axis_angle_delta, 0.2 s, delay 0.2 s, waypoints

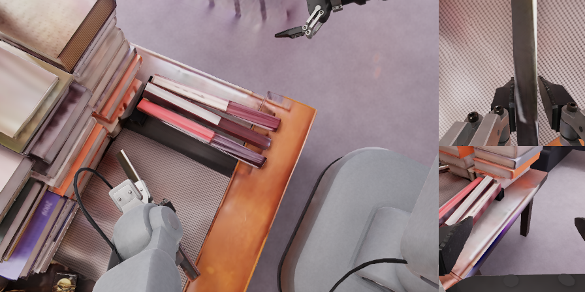R 416 -278 190, 76 52 -40, 57 -82 1, 100. L 440 209 76, 17 -8 -98, -48 -88 -1, 22. Camera 289 194 965, 11 -20 -97, -88 -48 0

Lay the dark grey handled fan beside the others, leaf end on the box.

right position: 0.0 0.0 0.0; rotation: -0.25 0.41 -0.88 0.7
left position: -0.5 -6.6 0.9; rotation: -0.14 -0.18 0.97 11.0; gripper: 0.0
